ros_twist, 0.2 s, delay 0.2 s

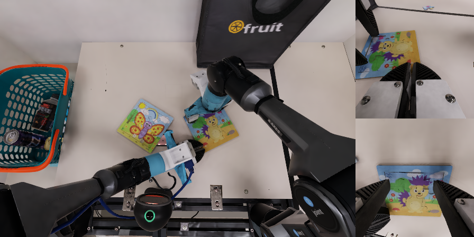R 320 -119 33, -4 3 -100, 43 -90 -4, 79. L 201 -95 21, 32 -80 -50, -93 -36 -2, 4. Camera 143 -26 585, 28 1 -96, 1 -100 -1

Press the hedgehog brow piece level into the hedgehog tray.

right_twist: {linear: {x: -0.005, y: -0.001, z: -0.005}, angular: {x: 0.05, y: -0.07, z: -0.01}}
right_gripper: {position: 0.079}
left_twist: {linear: {x: 0.000, y: 0.000, z: 0.000}, angular: {x: 0.00, y: 0.00, z: 0.00}}
left_gripper: {position: 0.003}
